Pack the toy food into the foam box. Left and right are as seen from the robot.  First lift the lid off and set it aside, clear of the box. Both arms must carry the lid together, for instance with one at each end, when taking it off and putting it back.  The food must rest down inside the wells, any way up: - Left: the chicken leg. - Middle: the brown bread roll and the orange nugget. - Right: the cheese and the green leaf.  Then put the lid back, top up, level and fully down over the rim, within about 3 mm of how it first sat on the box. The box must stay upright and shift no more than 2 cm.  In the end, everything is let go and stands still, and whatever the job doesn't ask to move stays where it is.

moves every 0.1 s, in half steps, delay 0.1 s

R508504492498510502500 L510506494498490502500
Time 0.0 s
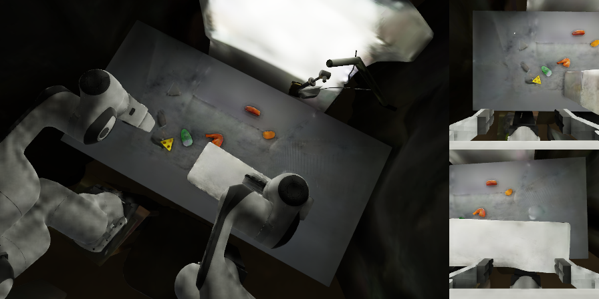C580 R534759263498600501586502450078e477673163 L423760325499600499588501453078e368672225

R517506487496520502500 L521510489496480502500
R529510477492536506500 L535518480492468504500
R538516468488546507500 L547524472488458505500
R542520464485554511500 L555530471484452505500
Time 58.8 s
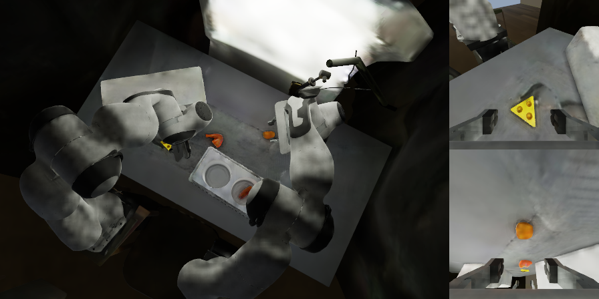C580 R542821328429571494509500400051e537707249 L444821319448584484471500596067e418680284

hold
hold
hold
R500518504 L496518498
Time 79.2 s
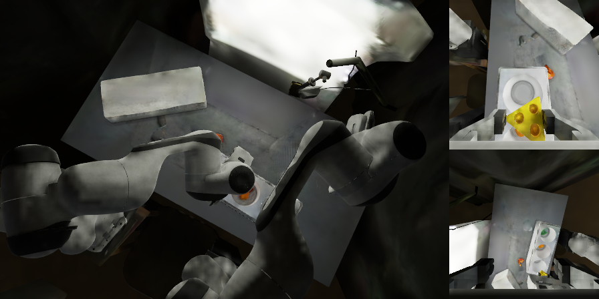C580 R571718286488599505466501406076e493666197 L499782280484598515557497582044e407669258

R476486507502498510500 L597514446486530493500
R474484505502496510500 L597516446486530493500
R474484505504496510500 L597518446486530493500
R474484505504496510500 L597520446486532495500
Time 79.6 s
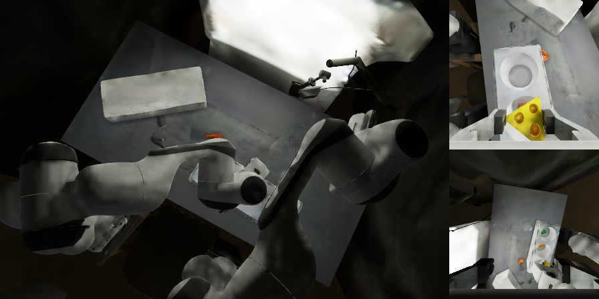C580 R571718286488599505466500406076e494666197 L511784273490599513568497574044e414672260

R474484505504496510500 L596522448486532495500
R474484505502496508500 L596524448486532495500
R474484505502496508500 L596528450486532495500
R478486505502496506500 L596530450486532495500
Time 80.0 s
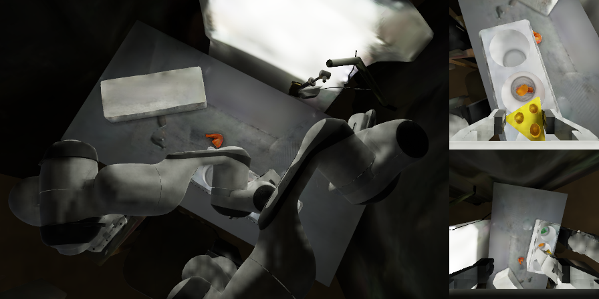C580 R570718286486599505466500406076e494666197 L522786265495599509578498563044e422675262

R480488505502496506500 L574524467490524496500
R480488505502496506500 L569522469490522498500
R480488503502496506500 L565520473492520498500
R482490503502496506500 L563518473492520498500
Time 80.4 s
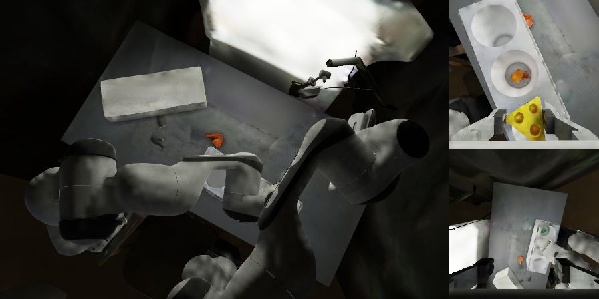C580 R570718286486599505466500406076e494666197 L531790259497600505584499555044e429680263

R482490503502496506500 L551514480494516498500
R482490505502496506500 L547514482494516498500
R482490505502496506500 L541512486494514498500
R482490505502496506500 L539512486494514498500
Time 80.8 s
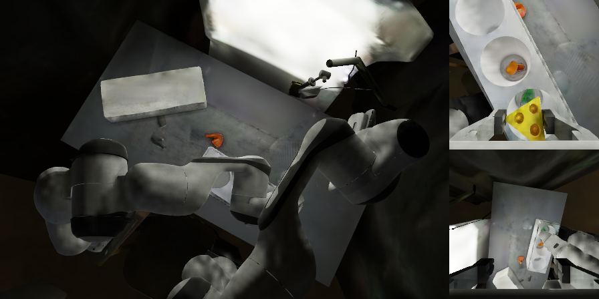C580 R570718286486599505466500406076e494666197 L536792256499600503587500550044e433683264

R482490503502496506500 L537510486494512498500
R482490503502496506500 L535510488496512498500
R486490503 L535508488496510498500
R488492503 L533508487496510498500
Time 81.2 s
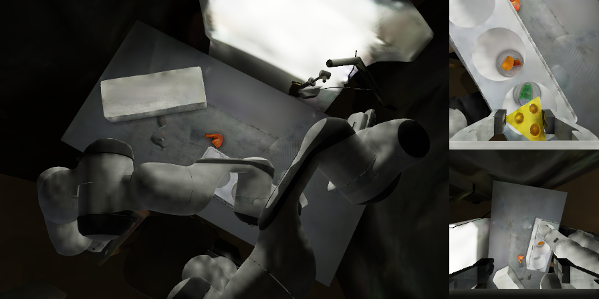C580 R569717286485599505466500406076e494666197 L539793255500600502589499546044e435685264

R488494503 L531508489496510498500
R488494503 L526506493496510500500
R488494503 L522504495496508500500
R488494503 L518502499496506500500
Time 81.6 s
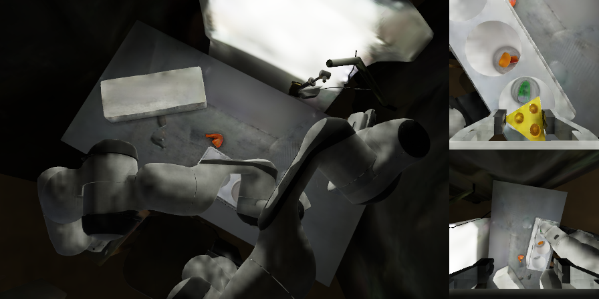C580 R569717286485599505466500406076e494666197 L541794253500600501590499544044e437686265

R488494503 L514500499
R490494502 L512500499
R494496500 L512498499
L512498499
